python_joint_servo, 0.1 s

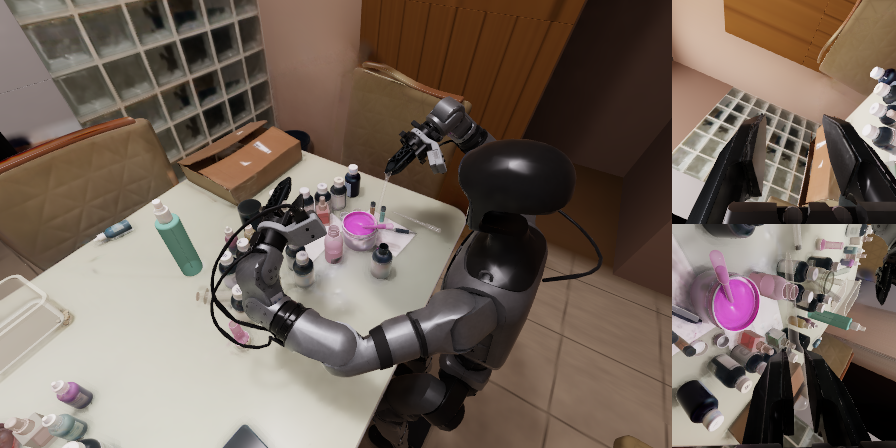R joints -56 -76 5 -4 20 -38 79, 270 -113 215, 36 71 -61, 14 61 78, 11. L joints -75 65 -48 40 -47 -60 -45, 358 113 267, 34 -92 20, -27 -30 -91, 42. Camera 22 442 654, 41 -57 -72, -81 -59 0
right.servo_j([-0.969, -1.324, 0.089, -0.062, 0.354, -0.660, 1.373])
right.gripper.move(0.011)
left.servo_j([-1.316, 1.128, -0.837, 0.703, -0.821, -1.047, -0.793])
left.gripper.move(0.042)

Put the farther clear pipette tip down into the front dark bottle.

right.servo_j([-1.167, -1.320, 0.230, -0.047, 0.342, -0.760, 1.401])
right.gripper.move(0.000)
